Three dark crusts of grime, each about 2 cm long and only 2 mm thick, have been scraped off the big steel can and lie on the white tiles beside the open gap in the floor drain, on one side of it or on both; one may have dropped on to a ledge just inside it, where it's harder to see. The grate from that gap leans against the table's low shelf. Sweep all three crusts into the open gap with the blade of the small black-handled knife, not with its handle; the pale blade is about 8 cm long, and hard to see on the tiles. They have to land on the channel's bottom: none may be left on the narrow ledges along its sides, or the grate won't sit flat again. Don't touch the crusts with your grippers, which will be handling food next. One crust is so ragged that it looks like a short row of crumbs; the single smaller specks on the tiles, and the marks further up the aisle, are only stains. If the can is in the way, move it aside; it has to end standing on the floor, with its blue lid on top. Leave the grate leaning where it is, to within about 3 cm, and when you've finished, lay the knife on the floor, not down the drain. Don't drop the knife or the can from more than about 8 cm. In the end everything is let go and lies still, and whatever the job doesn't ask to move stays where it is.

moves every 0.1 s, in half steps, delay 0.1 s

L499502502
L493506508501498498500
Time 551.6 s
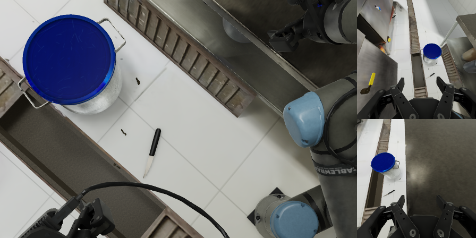C581 R553719337469588536573498568088 L452678238463586535572502569088

L487514515502494494500
L482522524504488493500
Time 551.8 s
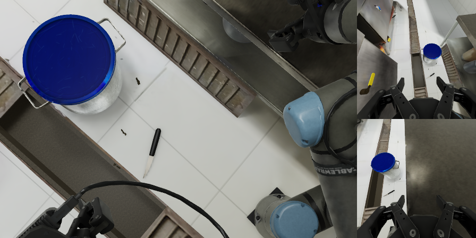C581 R553719337469588536573498568088 L451678239464586535572502570088

L475530534505486491500
L470538540506482490500
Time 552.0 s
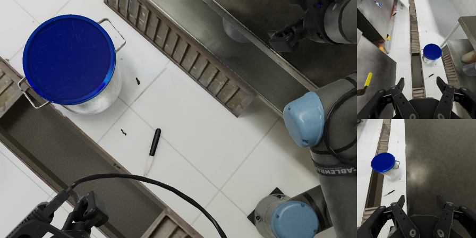C581 R553719337469588536573498568088 L449680241465587535569499572088

L465546549508480485500
L464556556507476483500
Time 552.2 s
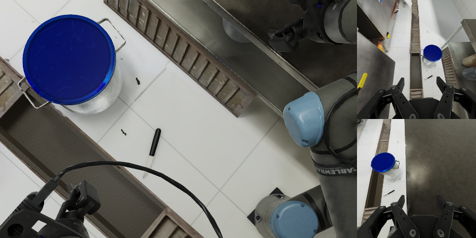C581 R553719337469588536573498568088 L446685246466588535563494577088

L463566563507474483500
L462576568506472481500
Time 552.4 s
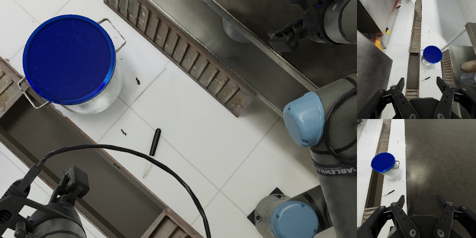C581 R553719337469588536573498568088 L442691252469589534556488582088

L464584572507468480500
L467592577507466477500
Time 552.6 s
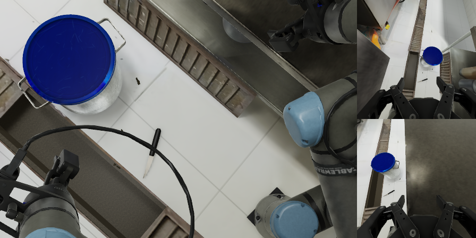C581 R553719337469588536573498568088 L439698258471590533547484587088

L473602580507464477500
L477612581506462478500
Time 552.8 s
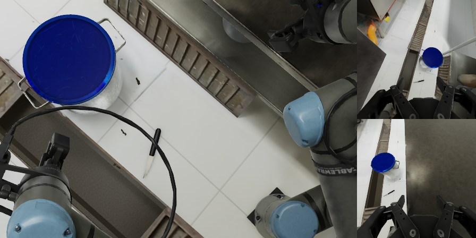C581 R553719337469588536573498568088 L436707266474591532535478591088

L484620582506460478500
L491628583504458477500
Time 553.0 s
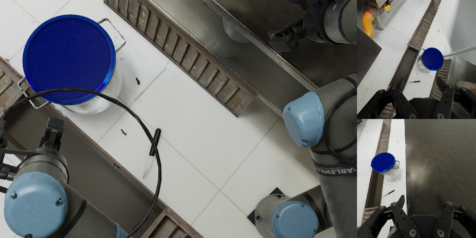C581 R553719337469588536573498568088 L435718273476592530522475594088

L500636582503458476500
L508642579501456477500
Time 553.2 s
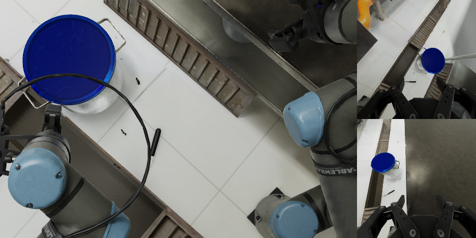C581 R553719337469588536573498568088 L434727279479593529511473596088

L515648574501454477500
L524652569500452479500
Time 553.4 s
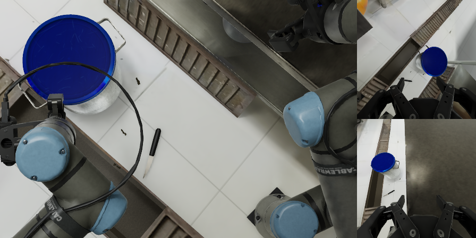C581 R553719337469588536573498568088 L436744288482595526491472596088

L533654563498454477500
L542654555497454479500
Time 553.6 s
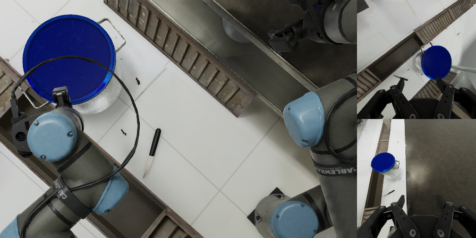C581 R553719337469588536573498568088 L438758294485596523475474593088

L547656546496454480500
L555656540496452483500
